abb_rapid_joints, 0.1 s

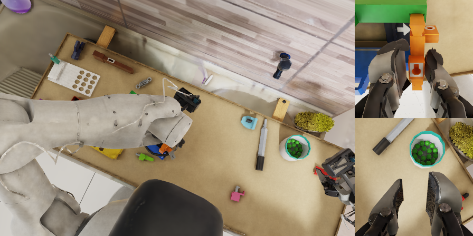R joints -97 1 129 -106 23 -36 78, 386 -329 208, 36 55 -75, 84 -54 2, 26. L joints 111 72 -135 -115 -81 35 -48, 309 75 132, 2 -3 -100, -22 -97 3, 17. Camera 189 1 1060, 19 8 -98, 40 -91 0
T_ROB_R: MoveAbsJ [-96.6,1.2,129.1,-106.3,23.2,-35.6,77.9], vmax, fine, tool0;
T_ROB_R: g_MoveTo 26.4;
T_ROB_L: MoveAbsJ [110.5,71.9,-135.5,-114.6,-80.9,35.2,-48.2], vmax, fine, tool0;
T_ROB_L: g_MoveTo 17.3;

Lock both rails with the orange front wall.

T_ROB_R: g_MoveTo 27.1;
T_ROB_L: MoveAbsJ [111.1,72.6,-135.4,-114.0,-80.5,35.0,-48.3], vmax, fine, tool0;
T_ROB_L: g_MoveTo 0.0;
